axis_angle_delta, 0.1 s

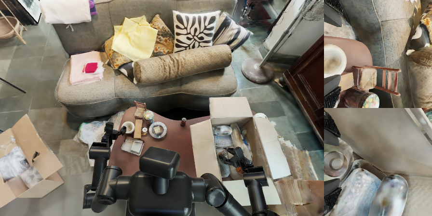R 275 -455 178, 55 39 -74, 59 -81 0, 61. L 461 349 215, 80 -11 -59, -16 -99 -3, 82. Camera -32 -10 1491, 45 2 -89, 3 -100 0

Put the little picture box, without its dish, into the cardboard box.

right position: 0.0 0.0 0.2; rotation: -0.21 0.97 -0.12 0.1; gripper: 6.2
left position: 0.0 0.0 0.0
